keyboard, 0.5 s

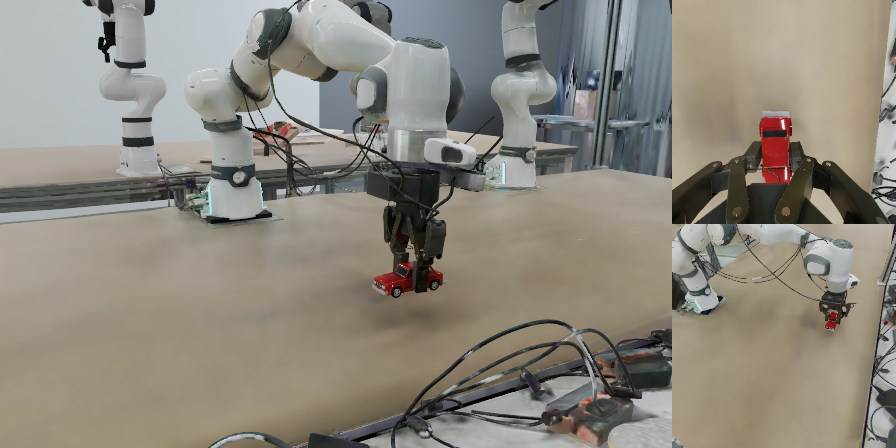R 118 309 849, -2 100 -4, 43 -2 -90, 39. Camera 376, 0 25 97, 100 0 0

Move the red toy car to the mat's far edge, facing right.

> f23 w1 x39
